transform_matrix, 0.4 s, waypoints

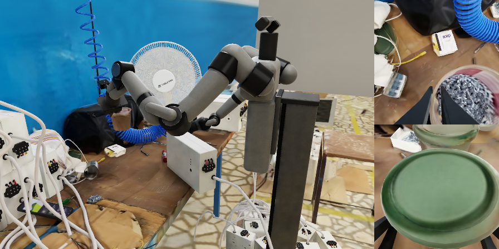R 493 -353 11, 91 4 -41, 4 -100 0, 86. L 572 127 253, 45 -42 -79, -57 -82 11, 9. Camera -151 1093 633, 35 -87 -34, -93 -37 0
right matrix: 0.409 0.045 0.911 0.493 0.020 -0.999 0.040 -0.353 0.912 0.002 -0.409 0.011; gripper: 0.086
left matrix: 0.690 -0.568 0.449 0.572 -0.397 -0.816 -0.421 0.127 0.605 0.112 -0.788 0.253; gripper: 0.009

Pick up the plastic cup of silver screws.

right matrix: 0.407 0.043 0.912 0.472 0.018 -0.999 0.039 -0.352 0.913 0.001 -0.408 0.018; gripper: 0.090
left matrix: 0.616 -0.690 0.380 0.566 -0.505 -0.716 -0.482 0.080 0.605 0.105 -0.789 0.253; gripper: 0.000
